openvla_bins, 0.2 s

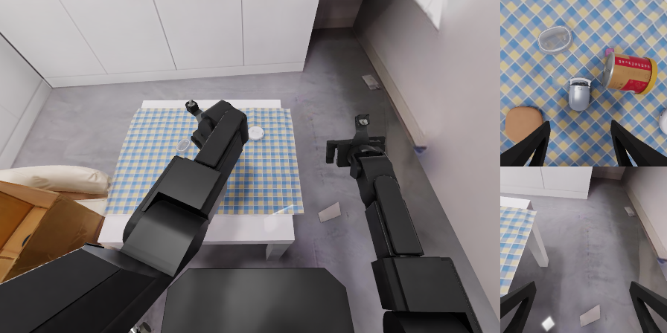R 285 -70 650, 7 -45 89, 99 -7 -12, 99. L -118 -71 680, -26 26 93, 69 -63 37, 64. Base. Camera 647, 0 -50 -87

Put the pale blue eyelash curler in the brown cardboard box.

128 128 128 128 128 128 255 128 126 131 130 130 129 153 128 128 128
